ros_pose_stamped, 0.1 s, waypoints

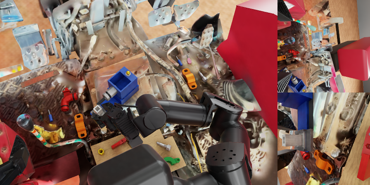R 444 -3 156, 65 28 -71, -39 92 0, 42. L 268 229 609, 82 -12 -56, -16 -99 -3, 103. Camera 7 4 1167, 41 -16 -90, -38 -93 0
right_pose: {position: {x: 0.4443, y: -0.0032, z: 0.1556}, orientation: {x: -0.184, y: 0.906, z: 0.077, w: 0.373}}
right_gripper: {position: 0.0421}
left_pose: {position: {x: 0.2680, y: 0.2290, z: 0.6088}, orientation: {x: 0.880, y: -0.079, z: 0.468, w: 0.026}}
left_gripper: {position: 0.1030}

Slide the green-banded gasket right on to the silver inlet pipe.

right_pose: {position: {x: 0.4338, y: -0.0069, z: 0.1673}, orientation: {x: -0.181, y: 0.906, z: 0.078, w: 0.375}}
right_gripper: {position: 0.0415}
left_pose: {position: {x: 0.2700, y: 0.2080, z: 0.5887}, orientation: {x: 0.886, y: -0.131, z: 0.443, w: 0.047}}
